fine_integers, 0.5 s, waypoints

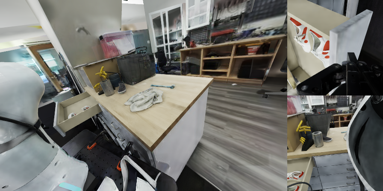R 733 -89 -41, 16 -69 -70, 23 72 -66, 0. Camera -361 -53 379, 52 -72 -47, -85 -47 -22
73303,-8875,-4131,2310,26878,-10722,0

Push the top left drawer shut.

74588,-10983,-8049,1635,25911,-11901,0
